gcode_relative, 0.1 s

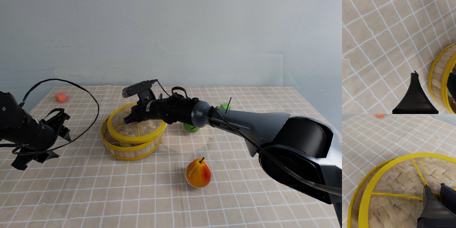R 465 144 119, 59 56 -57, 68 -74 -2, 16. L 297 321 140, 40 4 -91, 82 -46 34, 40. Camera 12 33 502, 75 -2 -66, -2 -100 2

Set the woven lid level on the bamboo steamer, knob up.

T1 G91 G1 X-2.8 Y2.4 Z-0.7 A0.0 B0.2 C0.3 S0.0
T2 G91 G1 X0.0 Y0.0 Z0.0 A0.0 B0.0 C0.0 S40.7
